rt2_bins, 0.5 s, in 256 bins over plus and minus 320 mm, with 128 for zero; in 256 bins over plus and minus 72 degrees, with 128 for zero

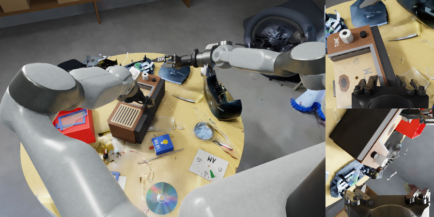R 777 -53 175, 55 76 -36, -31 58 76, 89. L 630 36 98, 30 -43 -85, -82 -57 0, 45. Camera -6 195 891, 58 -20 -79, -33 -94 0

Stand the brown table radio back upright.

0 119 147 117 90 118 156 0 128 128 128 128 128 128 255
